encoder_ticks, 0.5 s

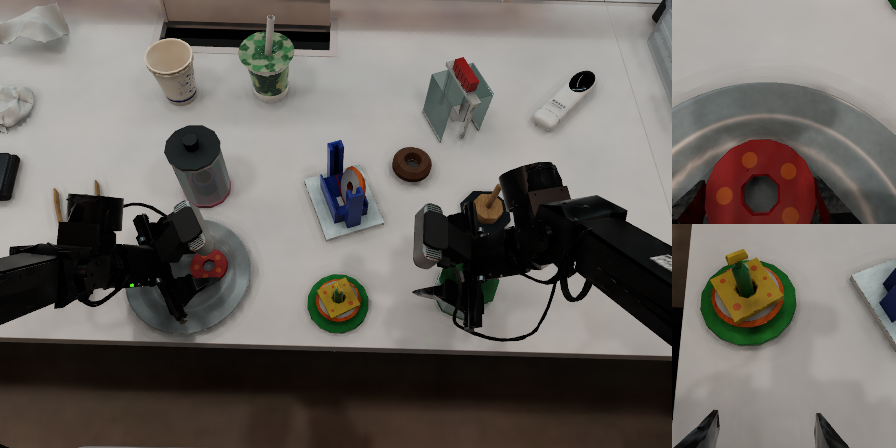R joints 12 91 53 -35 -42 -66, 282 -132 78, 5 69 -72, 99 -11 -3, 47. L joints -5 93 38 -4 36 48, 317 178 18, 33 -63 -71, -88 -47 0, 54. Camera 8 -6 737, 47 -1 -88, 1 -100 2
2186,3083,2648,1650,1567,1301,47,1987,3112,2483,1998,2461,2595,54

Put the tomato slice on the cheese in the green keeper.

2227,3175,2835,1583,1657,1601,26,1988,3103,2494,1973,2467,2593,52
